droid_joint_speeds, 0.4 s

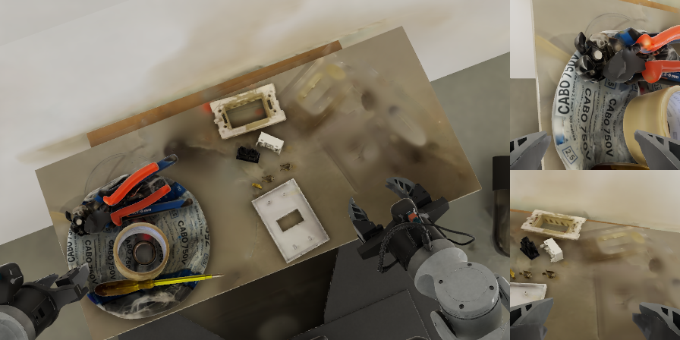R joints -137 -75 87 -107 8 3 -2, 261 -213 140, 81 11 -58, 15 -99 3, 60. L joints 62 -23 -5 -83 -93 5 -9, 327 276 94, 42 -44 -80, -13 -89 43, 59. Camera 119 40 1276, 21 -8 -97, -36 -93 0

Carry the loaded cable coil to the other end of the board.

[0.00, 0.00, 0.00, 0.00, 0.00, 0.00, 0.00, 0.24, 0.00, -0.04, -0.02, 0.10, -0.02, 0.03, -0.04, 0.24]
